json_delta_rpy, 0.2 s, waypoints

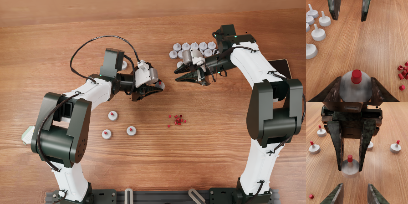R 383 -58 130, -10 90 -41, 99 11 -1, 27. L 366 8 87, 8 -88 -46, -99 -11 5, 32. Camera 27 9 911, 32 2 -95, -1 -100 -3

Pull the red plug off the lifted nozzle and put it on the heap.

{"right": {"position": {"x": -0.2, "y": 0.0, "z": 0.0}, "rotation": {"roll": 0.0, "pitch": -0.1, "yaw": 0.0}, "grip": 0.29}, "left": {"position": {"x": 7.7, "y": -9.8, "z": 3.3}, "rotation": {"roll": 0.0, "pitch": -1.2, "yaw": -0.1}, "grip": 0.22}}
